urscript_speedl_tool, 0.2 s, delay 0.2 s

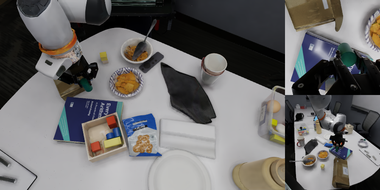R -216 580 344, 0 100 4, 96 -1 27, 31. Camera 732, -1 89 45, 100 1 0

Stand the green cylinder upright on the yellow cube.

speedl(in_tool([0.132, 0.057, 0.004, -0.02, -0.01, 0.02]), a=5)
rq_move(254)
